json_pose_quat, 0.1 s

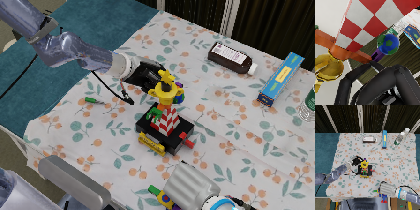R 258 -164 88, -1 -1 -100, 6 100 -1, 23, tips -36 73 128, -36 118 135, -33 84 80, -50 84 71, -68 90 65. L 468 8 146, 26 -96 6, 76 17 -63, 0, tips 43 83 123, 48 106 130, 39 83 79, 54 84 68, 70 91 59. Camera 9 -247 822, 48 32 -82, 55 -83 0
{"right": {"position": [0.258, -0.164, 0.088], "rotation": [0.002, -0.031, -1.000, 0.004], "gripper": 0.023, "thumb": [-0.036, 0.073, 0.128], "index": [-0.036, 0.118, 0.135], "middle": [-0.033, 0.084, 0.080], "ring": [-0.050, 0.084, 0.071], "little": [-0.068, 0.090, 0.065]}, "left": {"position": [0.468, 0.008, 0.146], "rotation": [0.400, 0.211, 0.652, -0.609], "gripper": 0.000, "thumb": [0.043, 0.083, 0.123], "index": [0.048, 0.106, 0.130], "middle": [0.039, 0.083, 0.079], "ring": [0.054, 0.084, 0.068], "little": [0.070, 0.091, 0.059]}}

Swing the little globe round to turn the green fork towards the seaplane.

{"right": {"gripper": 0.000, "thumb": [-0.036, 0.072, 0.128], "index": [-0.036, 0.118, 0.134]}, "left": {"position": [0.468, 0.000, 0.146], "rotation": [0.388, 0.264, 0.645, -0.603], "middle": [0.039, 0.083, 0.080]}}
